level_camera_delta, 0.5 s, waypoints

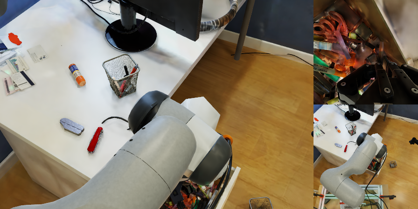R 73 1217 586, -22 95 20, -44 -28 85, 10. Camera 900, 0 78 62, 100 0 0

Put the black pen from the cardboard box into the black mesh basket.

R498304492494509515490
